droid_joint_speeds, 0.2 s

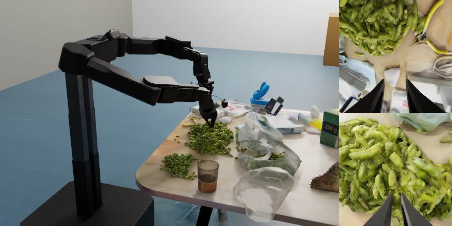R joints -70 -7 89 -47 -79 -22 62, 565 108 90, 21 17 -96, 54 -84 -3, 14. L joints 77 -54 -84 85 6 -70 -17, 483 323 155, 25 -7 -97, -86 43 -26, 33. Camera 975 -1676 818, -31 89 -34, 94 33 0

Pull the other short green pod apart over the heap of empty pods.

[0.02, -0.05, 0.00, 0.10, 0.00, 0.05, -0.02, 0.88, 0.00, 0.00, 0.00, 0.00, 0.00, 0.00, 0.01, 0.66]
